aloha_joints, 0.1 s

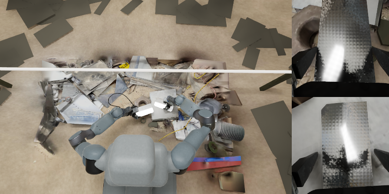R joints -3 50 -80 58 45 -8 -30, 492 -228 56, 14 36 -92, 94 -34 1, 101. L joints 44 -51 26 -86 -15 22 29, 398 26 110, 21 -60 -77, -94 -34 0, 97. Camera 62 -46 1572, 32 1 -95, 1 -100 -1
[0.774, -0.895, 0.459, -1.493, -0.267, 0.388, 0.507, 0.96, -0.058, 0.875, -1.402, 1.016, 0.789, -0.147, -0.520, 0.99]

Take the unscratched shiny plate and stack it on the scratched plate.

[0.774, -0.895, 0.459, -1.493, -0.267, 0.388, 0.507, 0.55, 0.020, 0.809, -1.405, 1.139, 0.762, -0.139, -0.585, 1.00]
